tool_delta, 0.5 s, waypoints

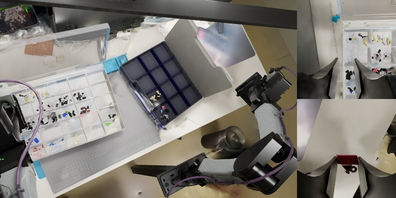R 644 854 276, 40 74 54, 75 8 -66, 37. L -177 828 142, -26 67 70, 94 1 34, 28. Camera 936, 28 93 23, 96 -28 0

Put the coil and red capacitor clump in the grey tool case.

R362435354563514457463 L500500500500500500501
